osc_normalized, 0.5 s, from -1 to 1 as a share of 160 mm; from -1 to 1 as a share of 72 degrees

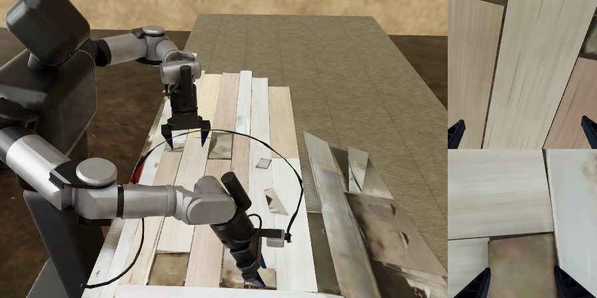R 612 -278 23, 50 -2 -87, -4 -100 0, 56. L 340 183 97, 0 0 -100, 97 26 0, 103. Camera 565 -887 875, -7 80 -59, 100 8 -1

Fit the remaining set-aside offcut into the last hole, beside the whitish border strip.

[-0.001, 0.002, 0.001, 0.000, 0.000, 0.002, -0.36, 0.000, 0.000, 0.000, 0.000, 0.000, 0.000, -0.99]
